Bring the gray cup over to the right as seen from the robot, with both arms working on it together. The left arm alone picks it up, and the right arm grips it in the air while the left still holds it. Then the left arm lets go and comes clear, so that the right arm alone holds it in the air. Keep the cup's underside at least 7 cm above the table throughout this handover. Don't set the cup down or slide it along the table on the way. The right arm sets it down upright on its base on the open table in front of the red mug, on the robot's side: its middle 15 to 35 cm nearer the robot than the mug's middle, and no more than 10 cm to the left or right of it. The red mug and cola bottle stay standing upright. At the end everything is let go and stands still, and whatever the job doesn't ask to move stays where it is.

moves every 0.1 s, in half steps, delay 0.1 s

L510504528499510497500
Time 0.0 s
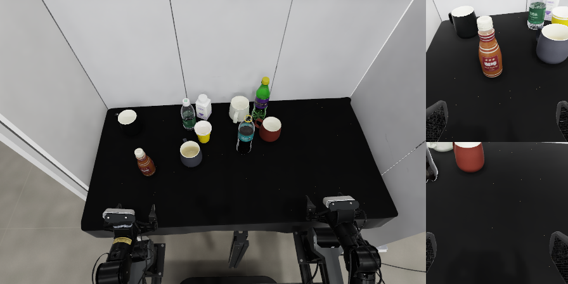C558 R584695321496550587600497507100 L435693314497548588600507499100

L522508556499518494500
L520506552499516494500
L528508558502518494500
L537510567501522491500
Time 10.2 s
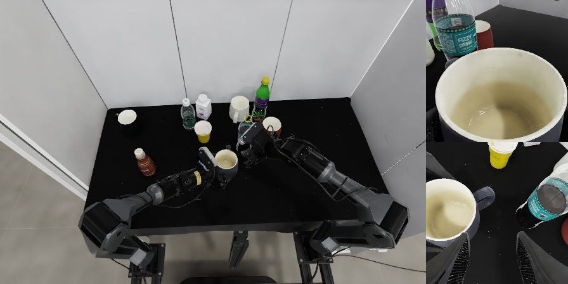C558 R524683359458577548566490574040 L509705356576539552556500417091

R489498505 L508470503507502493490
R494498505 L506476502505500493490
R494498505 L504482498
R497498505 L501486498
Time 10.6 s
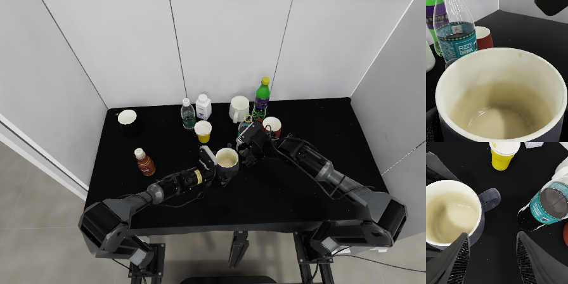C558 R523683359458577547566490575040 L510703357577537552556500417091

R497500505 L500490500
R497500505 L500494500
R498500503
hold
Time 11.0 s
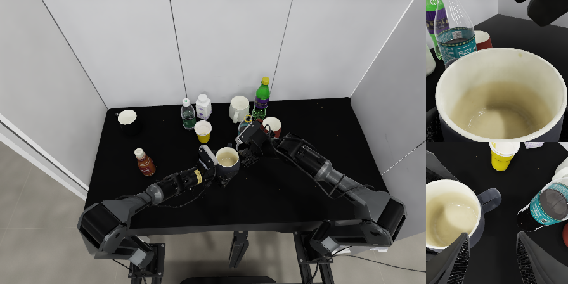C558 R523683360458577547566490575040 L511702357578535552556500417091

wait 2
R479516505
R463530508
R463532508
R469536510
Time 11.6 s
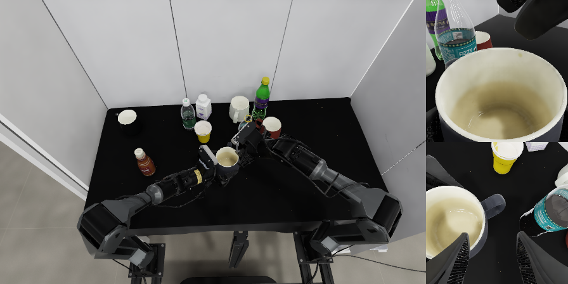C558 R519685361458577548565489575040 L510701357578535552556500417091

R476536510
R482536509
R487532505
R489528505
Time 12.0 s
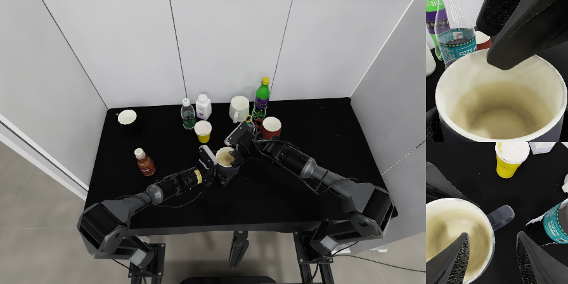C558 R514690363457577548566489575040 L510701357578535552556500417091

R492524504
R495524504
R496522502
R496522502
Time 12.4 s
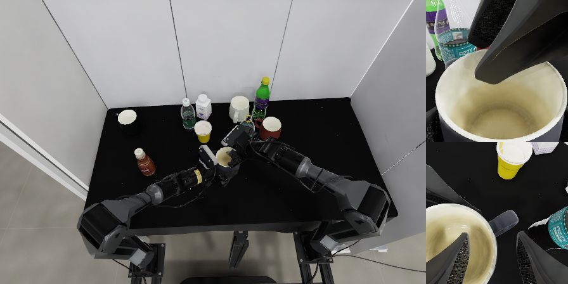C558 R512693364457576548566489575040 L511701357578535552556500417091

R496522502
R497520501498500499483
R501516498498500499483
R504512498498500499492
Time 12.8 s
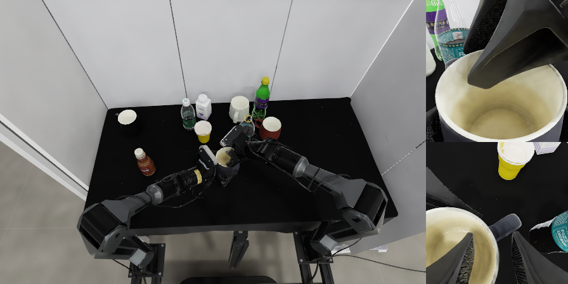C558 R511694365457576548566489575028 L511701357578535552556500417091

R504510498
R505510496
R505510496
R504508498499500497476
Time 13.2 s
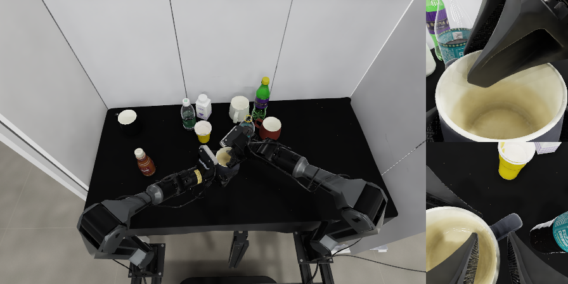C558 R511695365457577548565489575024 L511701357578535552556500417091

R503504499498500499476
R504502501498502499485
R504502501499502497485
R504502501498502499485
R504502501
R504502501
R504502501
R504502501
R503502499
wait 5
L500500500500500500514
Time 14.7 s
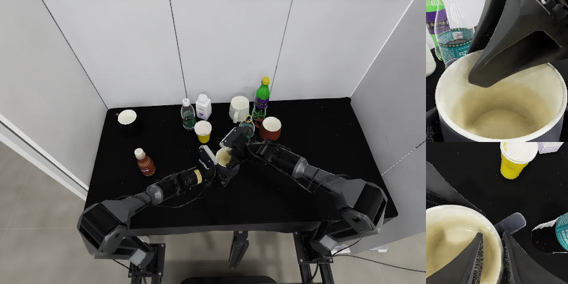C558 R511695364457577548565489575015 L511701357578535552556500417091

L500500500500500500509
L500500500500500500508
R491486503507496505486 L497516501
R482472505510494510486 L494526501494498508500
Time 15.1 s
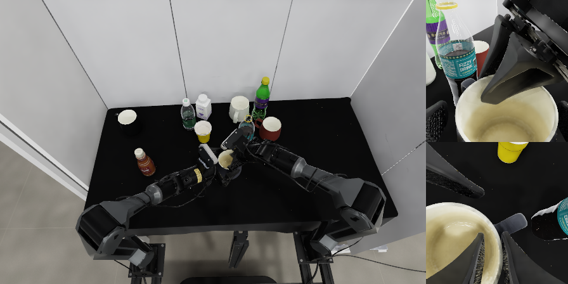C558 R514699363463581545567489574014 L511698357579531553555501417099

R482472505509494508487 L494526501495498507500
R486476503507496507490 L470518484495498507500
R492480502505496506490 L447508468495500507500
R494486501 L453504470
